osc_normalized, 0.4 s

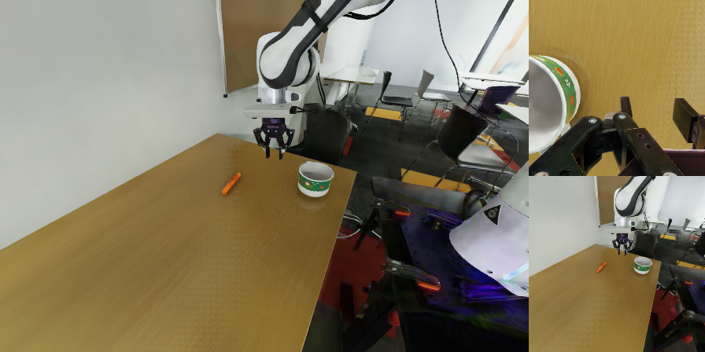R 544 -202 128, -11 14 -98, 99 -7 -13, 40. Camera 422 396 480, 20 -78 -59, -96 -27 3

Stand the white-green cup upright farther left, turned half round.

[-0.291, -0.047, -0.002, -0.089, 0.034, 0.006, 0.05]
